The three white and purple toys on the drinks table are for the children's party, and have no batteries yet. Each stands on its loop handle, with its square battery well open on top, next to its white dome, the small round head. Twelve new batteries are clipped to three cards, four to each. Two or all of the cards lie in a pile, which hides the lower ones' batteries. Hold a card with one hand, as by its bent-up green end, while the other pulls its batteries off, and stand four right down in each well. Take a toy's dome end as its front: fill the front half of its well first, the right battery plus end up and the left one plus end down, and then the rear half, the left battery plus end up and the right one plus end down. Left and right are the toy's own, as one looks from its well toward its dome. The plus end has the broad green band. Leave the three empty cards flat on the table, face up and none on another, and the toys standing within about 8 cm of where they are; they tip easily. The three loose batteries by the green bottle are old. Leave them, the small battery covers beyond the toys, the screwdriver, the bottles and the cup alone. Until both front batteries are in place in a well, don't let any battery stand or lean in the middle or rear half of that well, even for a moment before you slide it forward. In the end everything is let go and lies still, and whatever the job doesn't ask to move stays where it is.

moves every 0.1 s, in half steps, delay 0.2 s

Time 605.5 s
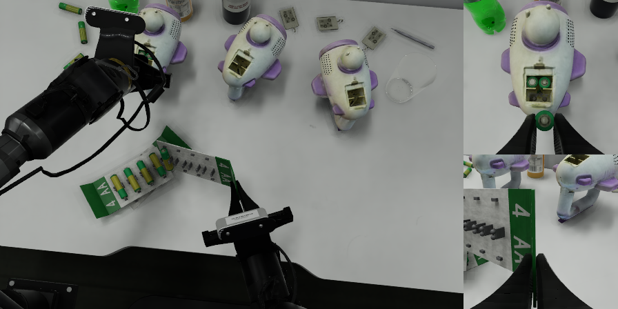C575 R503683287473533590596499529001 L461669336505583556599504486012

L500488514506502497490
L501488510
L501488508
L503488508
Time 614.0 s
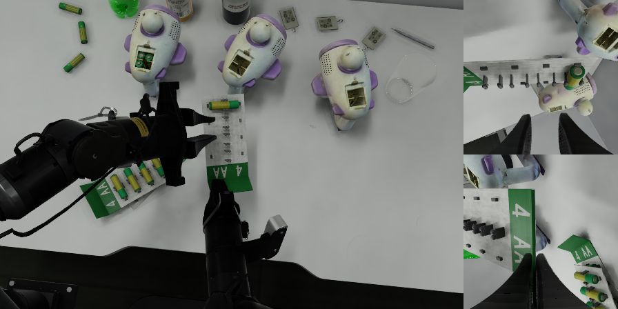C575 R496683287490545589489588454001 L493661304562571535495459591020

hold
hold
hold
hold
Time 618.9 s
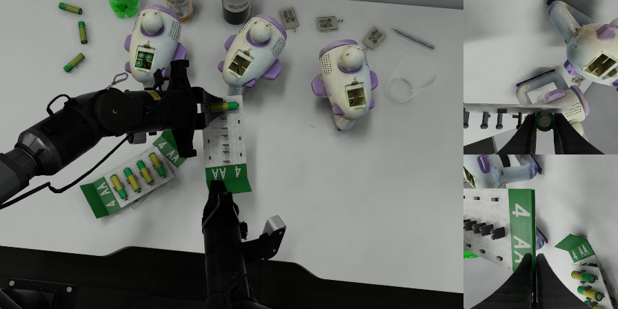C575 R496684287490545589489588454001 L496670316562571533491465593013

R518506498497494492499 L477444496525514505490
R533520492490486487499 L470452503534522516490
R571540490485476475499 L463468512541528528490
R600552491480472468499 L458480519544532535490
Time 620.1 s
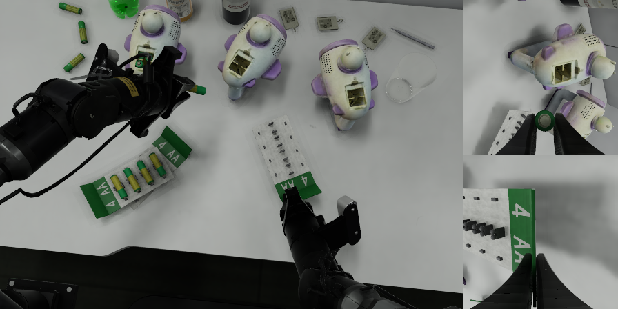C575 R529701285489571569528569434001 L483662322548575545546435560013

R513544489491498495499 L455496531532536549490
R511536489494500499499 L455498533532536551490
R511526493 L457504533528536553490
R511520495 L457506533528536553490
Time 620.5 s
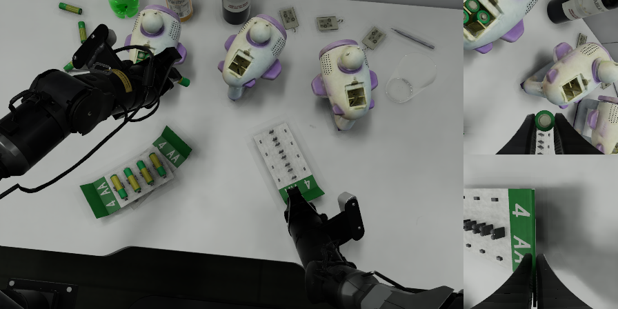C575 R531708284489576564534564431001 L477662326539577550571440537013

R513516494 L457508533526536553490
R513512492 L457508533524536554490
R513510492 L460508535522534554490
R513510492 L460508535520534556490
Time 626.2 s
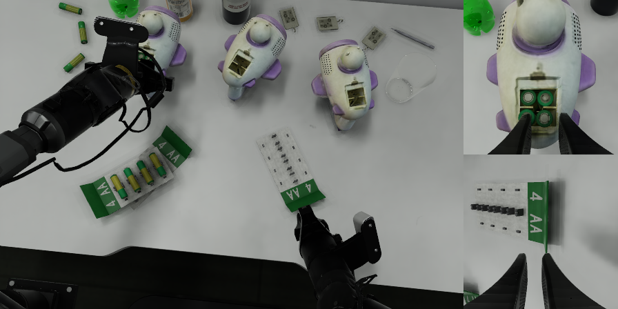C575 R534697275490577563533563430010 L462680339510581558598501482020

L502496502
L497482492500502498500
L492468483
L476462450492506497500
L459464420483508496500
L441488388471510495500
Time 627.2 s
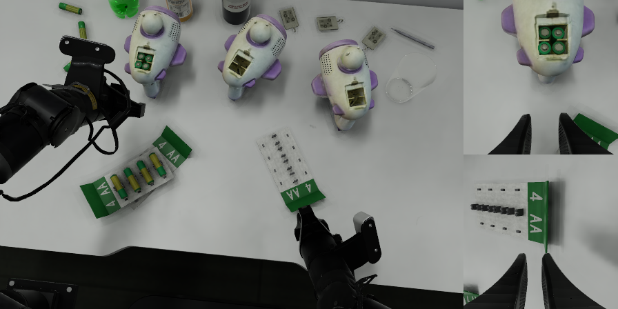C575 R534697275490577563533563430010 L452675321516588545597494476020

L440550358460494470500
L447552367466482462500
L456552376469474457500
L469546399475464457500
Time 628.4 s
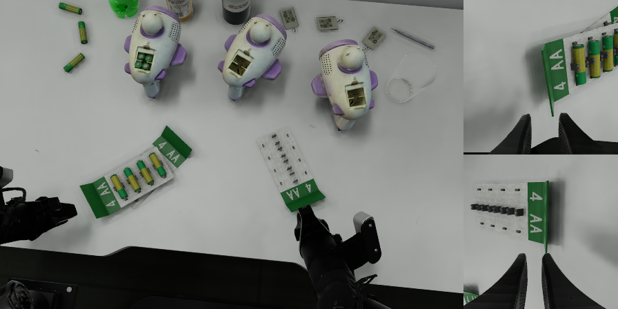C575 R534697275490577563533563430010 L430697276551582525575443534020

L514498500498496486500
L514494500501498490500
L514494498501500490500
L514494498501500490500
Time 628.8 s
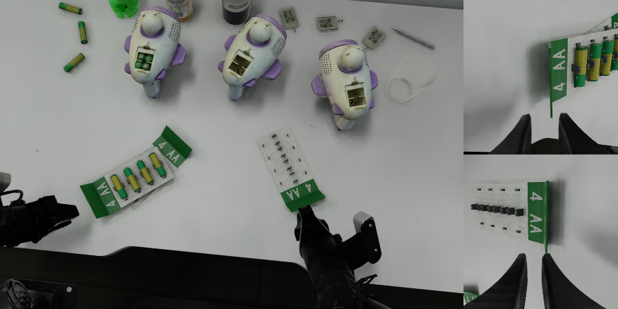C575 R534697275490577563533563430010 L430698276555579526568439540020

L514494498499500492500
L512494499499500494500
L508496499
L504498500
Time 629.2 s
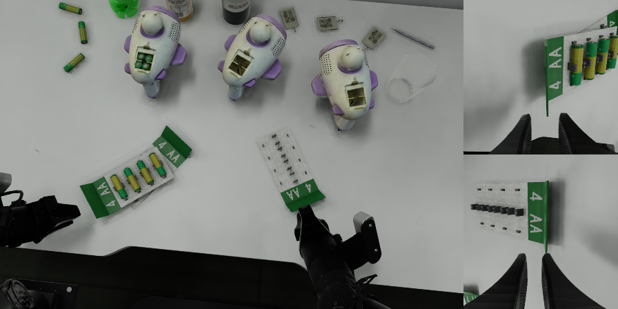C575 R534697275490577563533563430010 L431698275557578526566437541020

hold
hold
hold
L510510501
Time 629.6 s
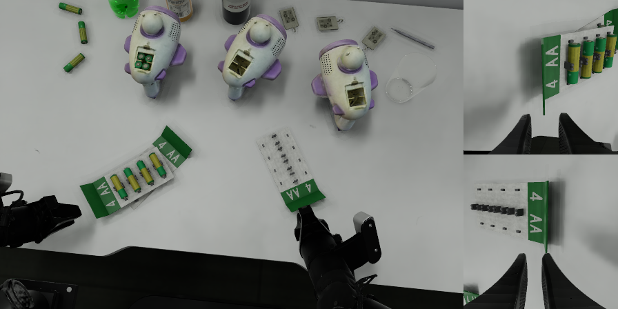C575 R534697275490577563533563430010 L432697275558577526566436541020

L518520500498500498500
L520528502496500500500
L519532504
L517534508
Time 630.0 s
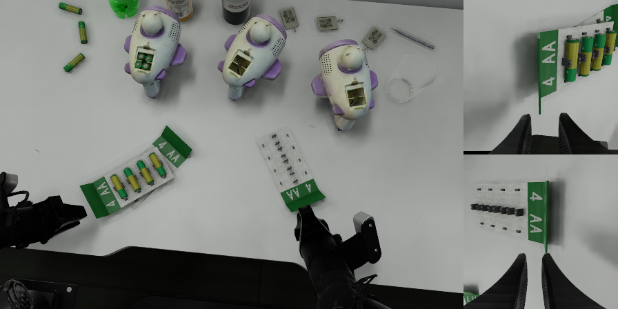C575 R534697275490577563533563430010 L435699275560576525564436542020

L515534510
L513534513
L513532513
L513528511
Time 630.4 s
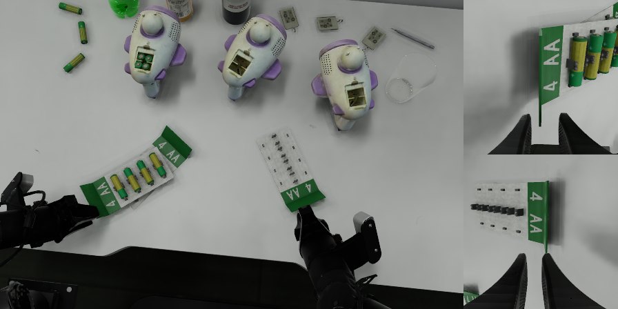C575 R534697275490577563533563430010 L439703276560576524564436543020

L511524509
L507518505500502504495
L504514504500502504495
L500510502
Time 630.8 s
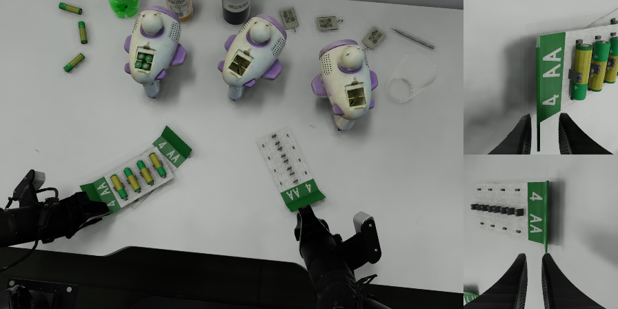C575 R534697275490577563533563430010 L442707278560576525564436543019

L498508500
L496506498
L496504498
L496504498
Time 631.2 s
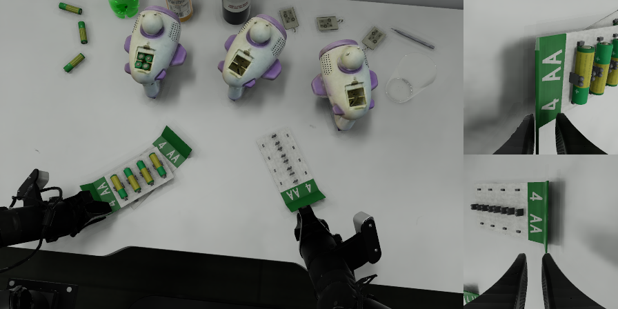C575 R534697275490577563533563430010 L442708279560576525564436543015

L496504498
L496504498
hold
hold
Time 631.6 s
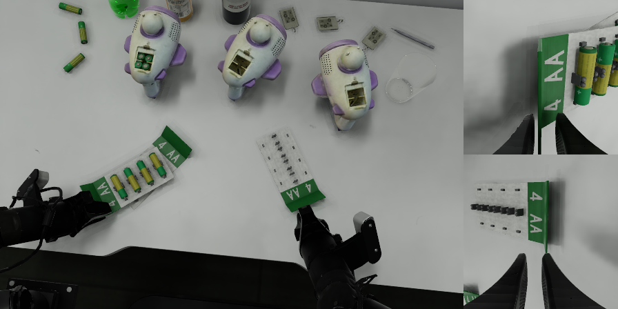C575 R534697275490577563533563430010 L442708279559577525564437543015

hold
hold
L500500500500500500485
L500500500500500500485
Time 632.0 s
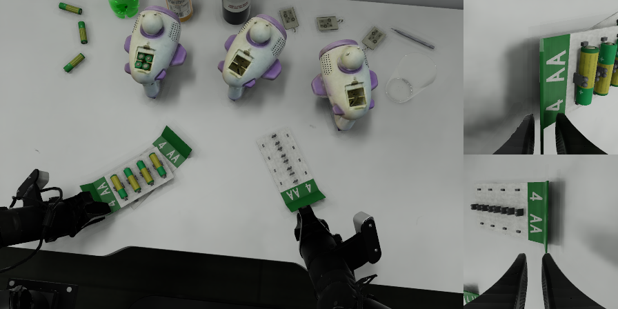C575 R534697275490577563533563430010 L442709279559577525565437543015

hold
hold
hold
hold
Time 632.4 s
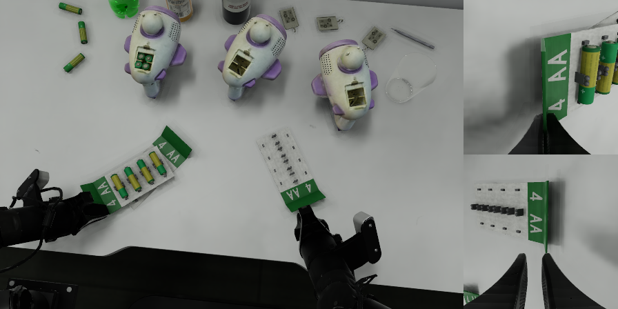C575 R534697275490577563533563430010 L442709279559577524565437542001

L500484500
L500470500
L500464502507506507499
L503466506518512514499
R500490496500492504505 L506468513529522523499
R499480492501484510505 L508468519535526526499
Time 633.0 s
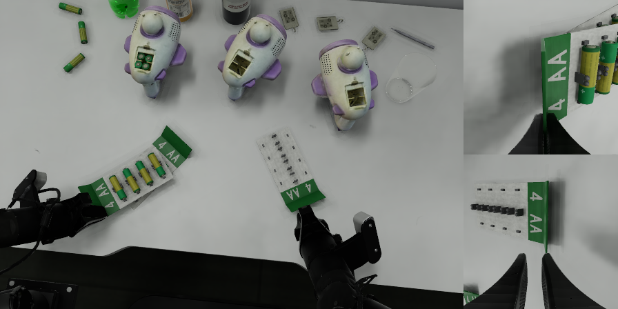C575 R534697275490577563533563430010 L442705277557579524567439541001

R499462492506470513500 L518468520537530528499
R503452494510458513500 L525466523539532528499
R500442502512446503500 L533462528539534526499
R495440509515436490500 L540458536539532524499
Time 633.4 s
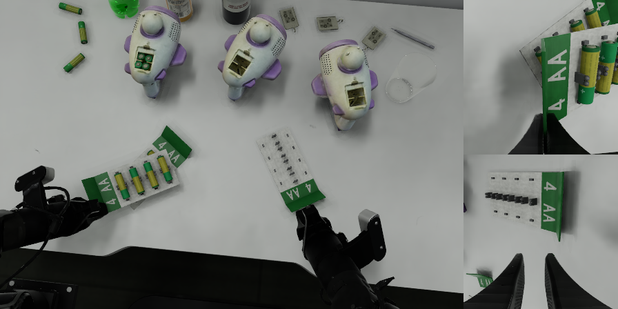C575 R533692275478573564533568434014 L444701278549582529581445518001

R489444513514432478500 L553454540541532522499
R484446518511434473500 L563452539541532522499
R486458516506436467506 L577448538542530519499
R488468515502440466506 L589444538544528517499
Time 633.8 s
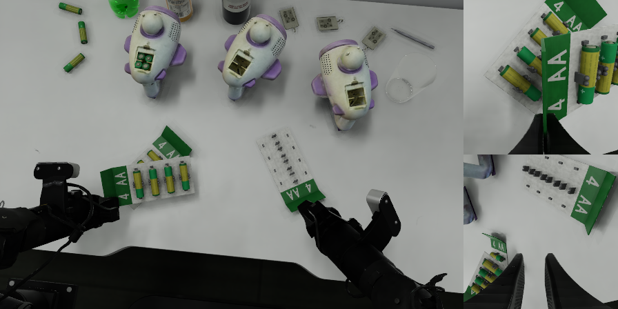C575 R532681278459569559552571453014 L450697282544583534590458488001

R488480515500440464500 L602442535546524517499
R486488516496440462500 L612444530546520519499
R483500514494442462500 L619448523550514517499
R481504512492442463500 L621450521554510518499
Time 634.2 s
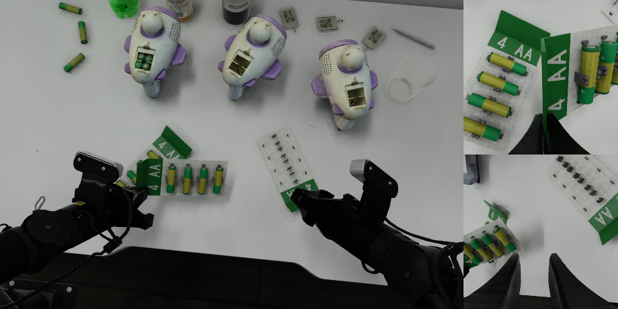C575 R529674281453574547575562477020 L465691285542579544589475462001

R481512510490446465500 L608458514552502512499
R479518508490450467500 L594462510549498511499
R480524504491460473500 L565472507541494507499
R482524502492468479500 L543476507533494504499
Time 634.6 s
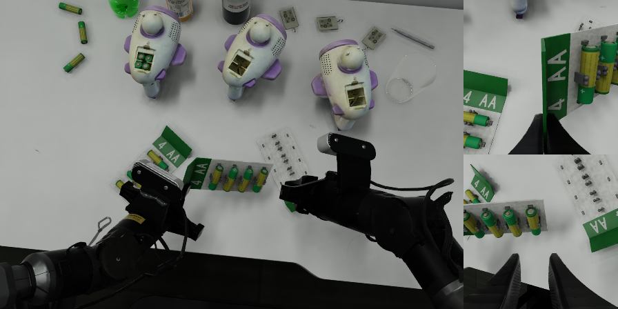C575 R526673284456584530588547500020 L484686287537570561586498450001

R490520499492480487500 L521480508520494500499
R496514498495488492500 L513480509511494495499
R500510498498494496500 L509480507505494493499
R502508498 L509482507503496492499
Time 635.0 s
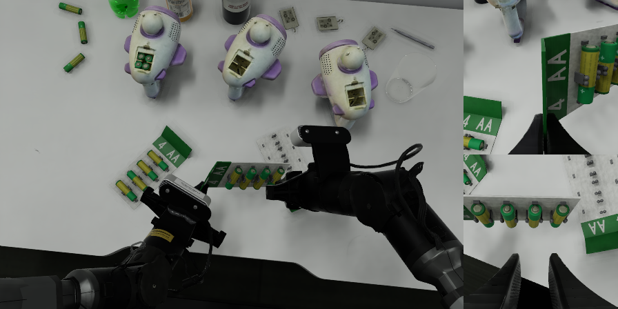C575 R523675285460589521591538512020 L490686287532562571586511451001

R502508500 L509482507503496494499
R502508500 L509482507503496494499
R502508500 L507484505503496494499
R502504500 L502490504
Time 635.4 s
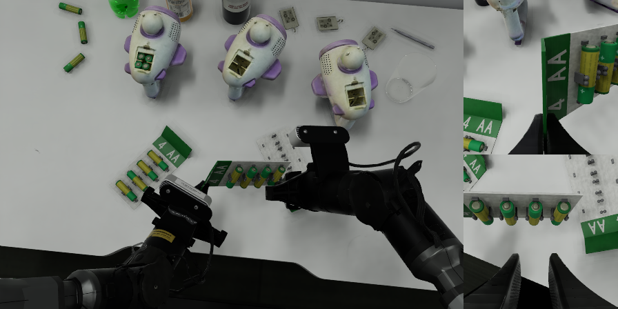C575 R523676285460589520591538514020 L490685287532561572587511451001

R500502500 L500496502
L502496500
hold
hold
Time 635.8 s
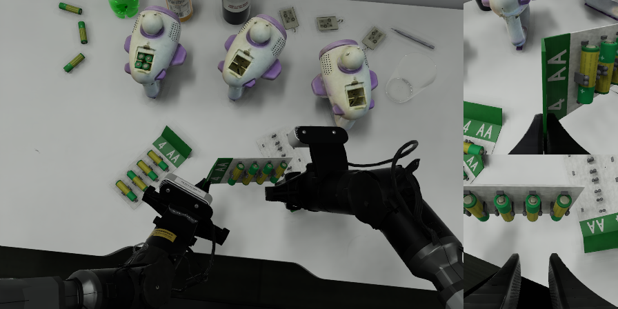C575 R523676284460590519592537514020 L491684288532560573588510453001

R496500521498500502500
R493502541498500504500
R486510552497500506500
R484516554497502508500
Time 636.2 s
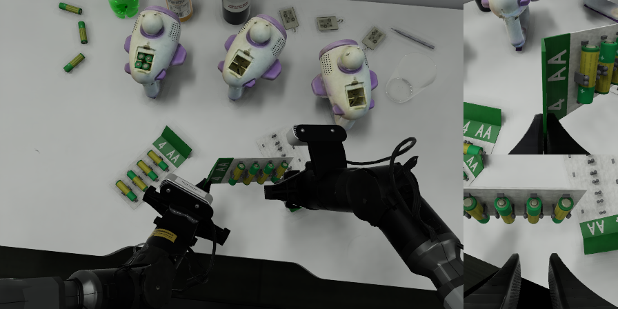C575 R522677286461590518592537515020 L491684288533560573588510453001

R488512536497502508500
R494504519499504506500
R497498508
R499496506
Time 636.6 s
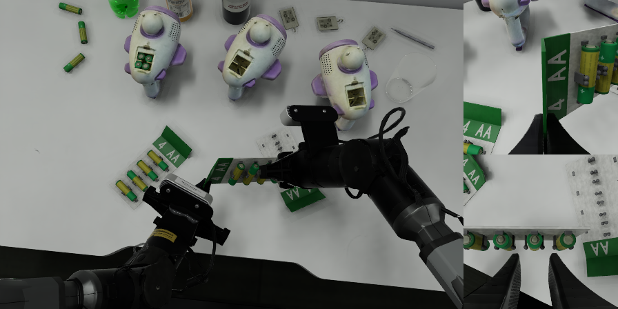C575 R520679293458589516591540515020 L491684288533560573588510453001

R499496506
R499496506
R499496506
R501496506
R500498504
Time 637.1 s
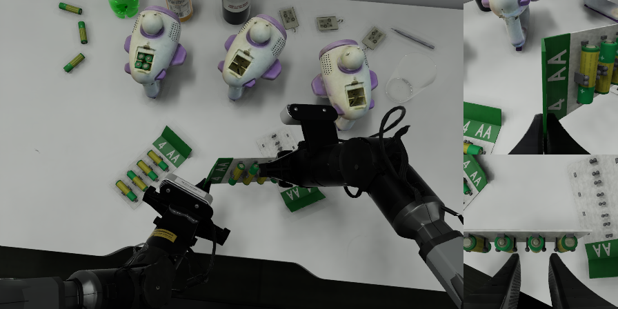C575 R520679293457589516590541514020 L491684288533560573588510453001

hold
hold
hold
hold
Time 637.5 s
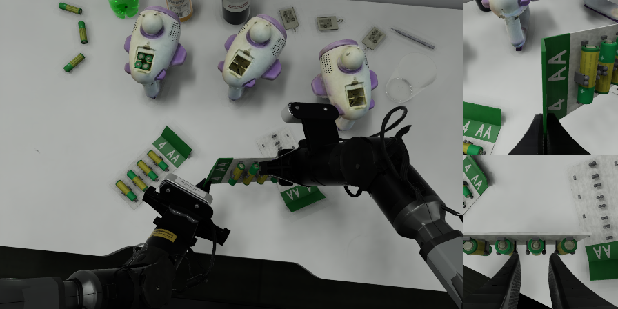C575 R520679293457589517590541514020 L491683288533560573588510453001

R496510502
R491520507
R487530506
R484538498
R485536492
R486534485498494498500
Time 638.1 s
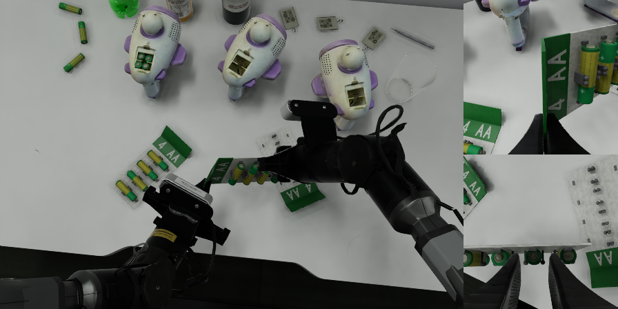C575 R519681296457588518590542512020 L491683288533560573588510453001

R490526483498494496500
R494524483496494496500
R496522482496494496500 L504496502
R496520482496494496500 L504498502
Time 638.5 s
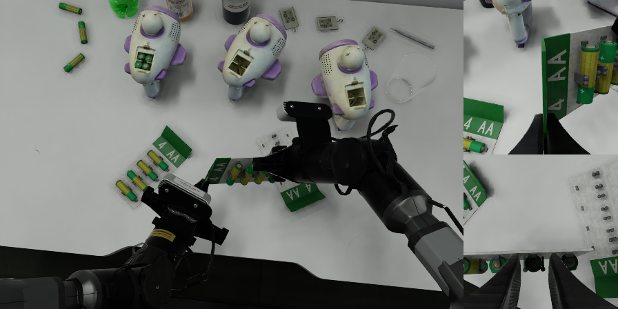C575 R518683296456588520590542512020 L490684288531561573588510454001

R496522482494494497500 L504498500
R496522480494494497500 L504498500
R498520482494494497500 L506496499
R498516484496496496500 L506494501
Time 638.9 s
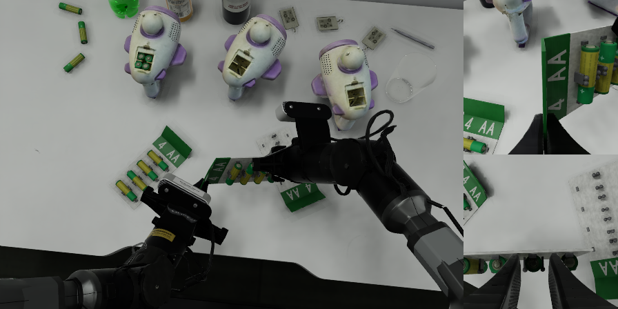C575 R518683296456588520590542512020 L490684288531561573588511454001

R498512486496496498500 L506494501
R499508488 L506492501
R499506490 L504492504
L504492502
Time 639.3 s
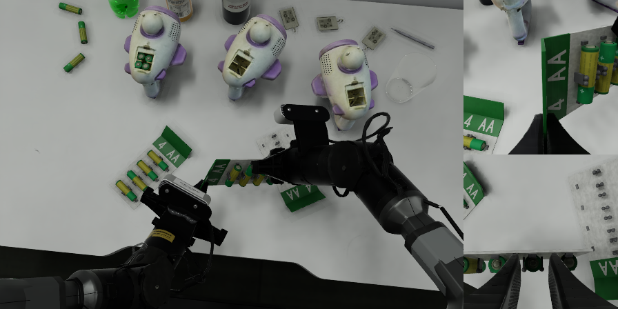C575 R517685295457588520590541513020 L490685287531561573588511453001

R501488508 L494504499
R501490508 L494504499
R501490508 L494504499
R501490508 L494504499
R501490508 L496504498
R501492506 L496504498
R501492506 L496504498
R501492506 L496504500
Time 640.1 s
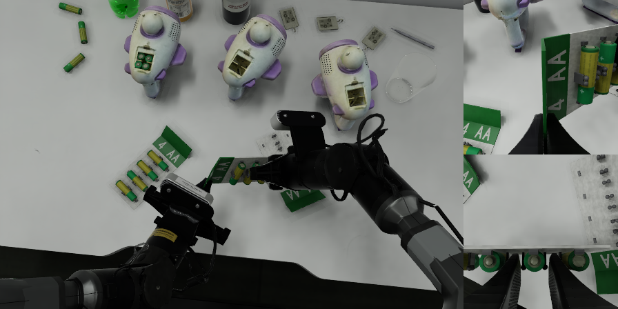C575 R517687293457589516590541514020 L491683288533560573588510453001

R500494504 L496504500
R500496504 L496504500
R500496504 L496504500
R500496504 L496504500
R500498504 L498504500
L498504500
L498504500
R500498502500502500479 L498504500
R500498502500500500479 L498504500
R502500500500502500488
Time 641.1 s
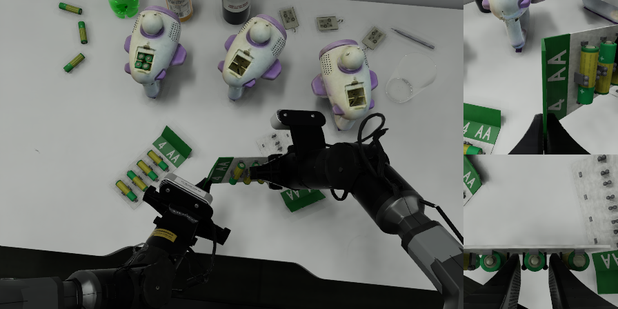C575 R517686293457589516590541514016 L491683288533559573588509453001

R500500500500500500488
R500500500500500500488
R504498496
R505498489
R506496483
R507494477
R513476472
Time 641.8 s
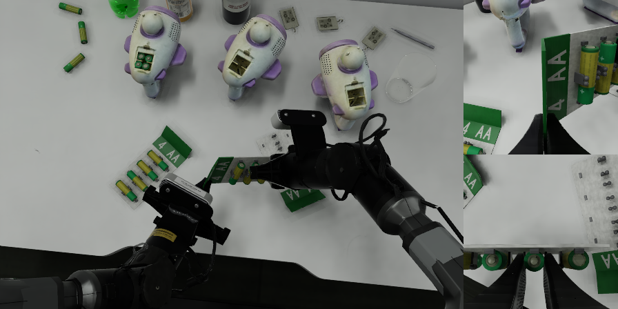C575 R517686293457589517590541514012 L491683288533559573588509453001

R519458472 L498504500
R532432484505500491490 L498504498
R540416500512500485490
R560408534525502475490
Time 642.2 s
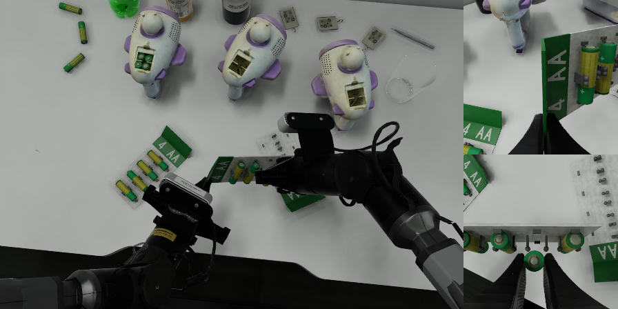C575 R519680291457588519590541514012 L491683288533559574588509453001

R573410558533504470490
R587430579536504466490
R595448590536504464490
R599476598534502466490
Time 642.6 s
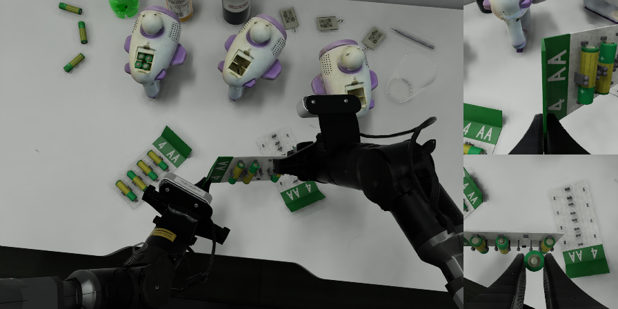C575 R528665297468589532594528519012 L491683288533559573588510453001

R598494604533502468490
R590516599527500473490
R578528590524498477490
R560530570516498484490
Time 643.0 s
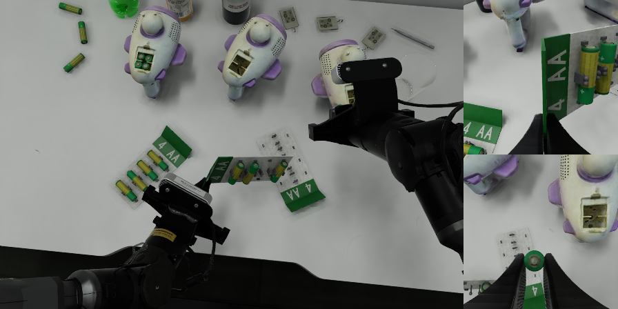C575 R544660312484585550598508519012 L491683288533559573588510453001

R546530555509498491490
R526522531504498496490
R512514517
R501508508
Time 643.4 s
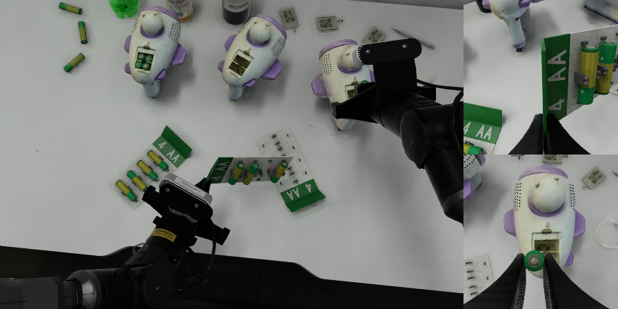C575 R554664323490582557598498519012 L491683288533560573588510453001

R497506506
R497506506
R497506506
R498506504
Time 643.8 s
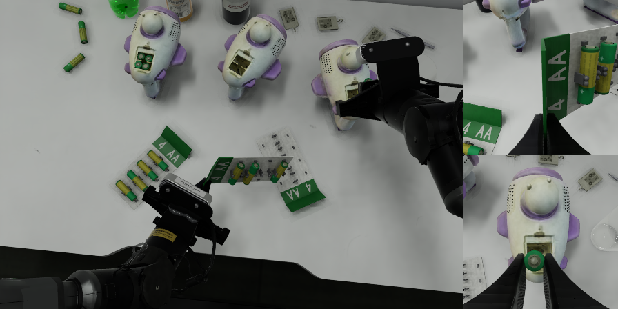C575 R555665324491582557598497520012 L491683288533560573588510453001

R498504502
hold
hold
hold
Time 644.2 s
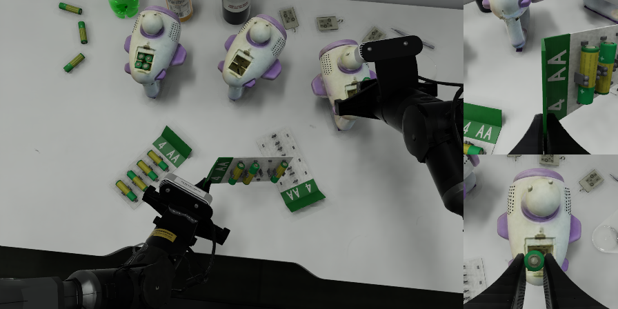C575 R555665324490581557598498520012 L491683288533560573588510453001

R507512507
R514522517
R516530520
R516534518500502500490
R509522511
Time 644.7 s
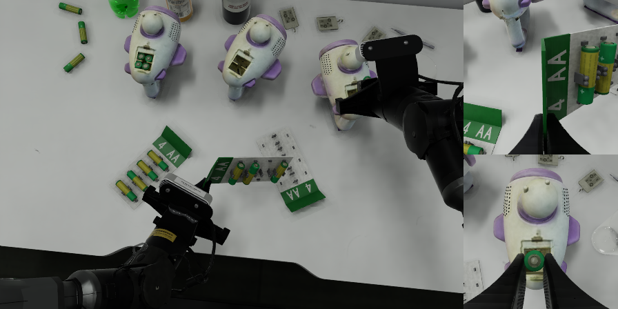C575 R556667326490582557598498520012 L491683288533560573588510453001

R504512504
R502508498
R501506494
R501508494
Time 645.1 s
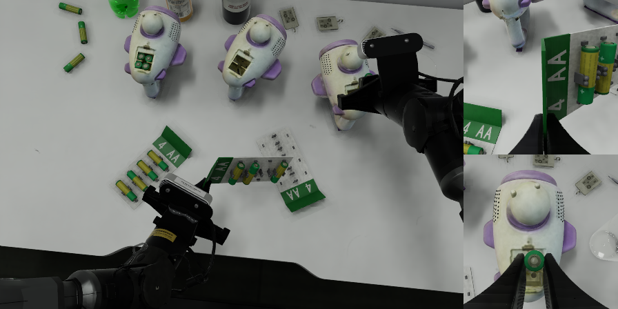C575 R557670328490581558598498519012 L491683288533560573588510453001

R501506494
R502504496
hold
hold
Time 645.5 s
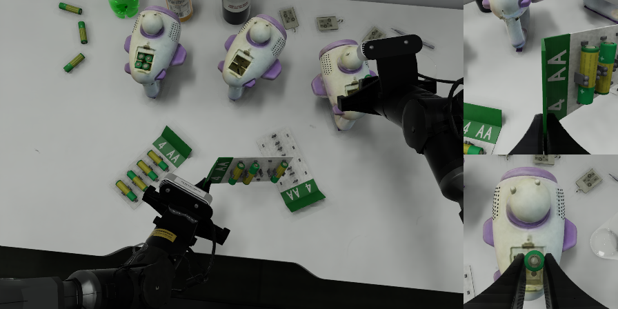C575 R557671328491581557598498519012 L491683288533560573588510453001

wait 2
R500500502500500500504
R500502504
R500510504
R500516502
R498520502
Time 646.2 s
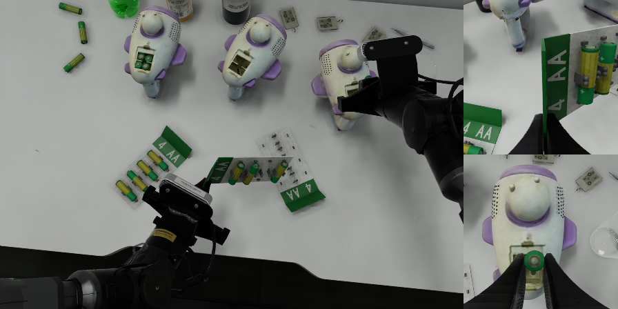C575 R558671328491581557598498519013 L491683288533560573588510453001

R500522502
R498522502
R498520502
R500522502
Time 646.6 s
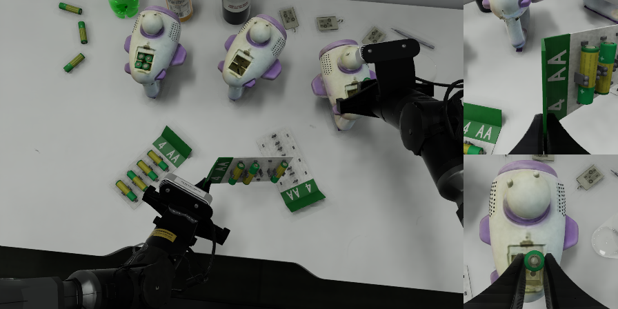C575 R558674328491581557598498519013 L491683288533560573588510453001

R500524500
R500526500
R498524502
R498516502
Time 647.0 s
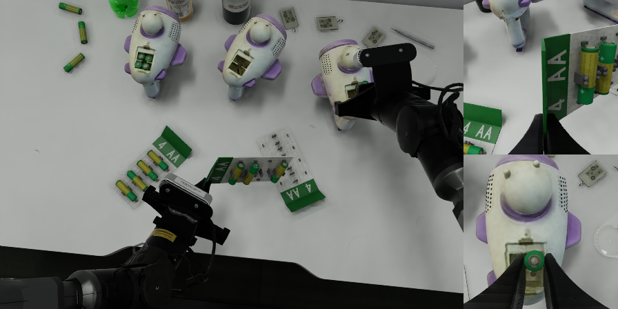C575 R558677328491581557598498519013 L491683288533560573588510453001

R500510502
R500506500
R498504500
hold
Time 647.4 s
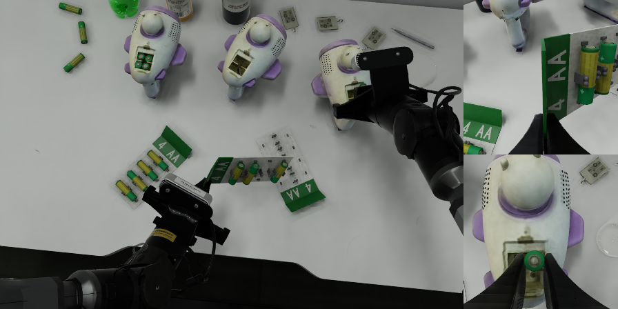C575 R558679328491581557598498519013 L491683288533560573588510453001

hold
R498502502500500500514
R498502500500500500507
hold
